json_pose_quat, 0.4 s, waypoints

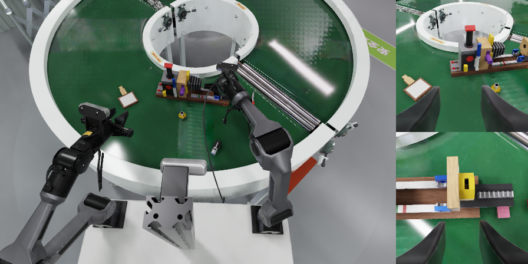R 473 -130 133, 51 -6 -86, -12 -99 -1, 33. L 254 224 281, 89 -25 -38, -27 -96 1, 40. Camera -145 -39 921, 47 1 -88, 4 -100 1
{"right": {"position": [0.473, -0.130, 0.133], "rotation": [0.013, 0.963, -0.060, 0.264], "gripper": 0.033}, "left": {"position": [0.254, 0.224, 0.281], "rotation": [0.080, 0.822, -0.110, 0.553], "gripper": 0.040}}

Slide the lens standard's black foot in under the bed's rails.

{"right": {"position": [0.486, -0.190, 0.141], "rotation": [-0.040, 0.976, -0.042, 0.210], "gripper": 0.011}, "left": {"position": [0.253, 0.224, 0.281], "gripper": 0.041}}
